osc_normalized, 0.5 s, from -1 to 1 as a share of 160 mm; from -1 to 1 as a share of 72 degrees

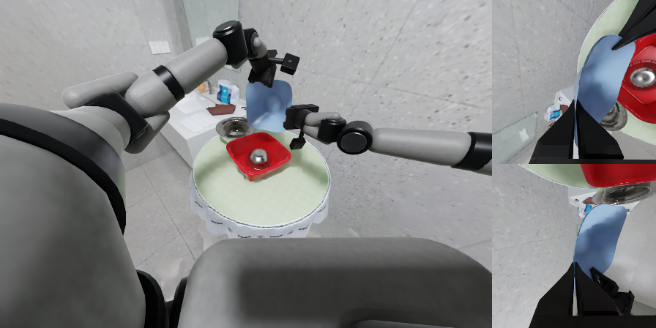R 569 -101 239, 97 18 -18, -19 98 -1, 1. L 639 -31 304, 49 -42 -76, -70 33 -63, 1. Base. Camera 65 60 482, 70 -1 -71, -1 -100 0

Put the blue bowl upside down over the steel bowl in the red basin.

[-0.027, 0.015, -0.005, 0.001, 0.004, 0.006, 0.41, -0.001, -0.009, -0.007, 0.000, 0.000, 0.000, 1.00, 0.000, 0.000, 0.000]
